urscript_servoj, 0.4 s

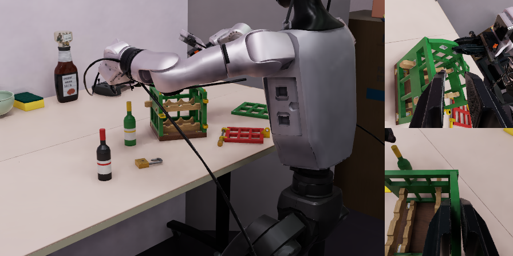R joints -67 -27 21 20 20 48 46, 410 -11 144, 44 74 -50, 86 -51 0, 9. L joints -67 53 -34 42 -77 55 -56, 376 109 172, 35 -90 -24, -54 -41 73, 19. Camera -585 954 466, 66 -68 -32, -72 -69 0
servoj([-1.1744, -0.4774, 0.3699, 0.3562, 0.3506, 0.8323, 0.8004]) # right
rq_move(227) # right
servoj([-1.1649, 0.9314, -0.5971, 0.7288, -1.3416, 0.9579, -0.9693]) # left
rq_move(195) # left

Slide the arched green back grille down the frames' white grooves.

servoj([-1.1761, -0.4784, 0.3757, 0.3581, 0.3536, 0.8312, 0.8016]) # right
rq_move(189) # right
rq_move(197) # left
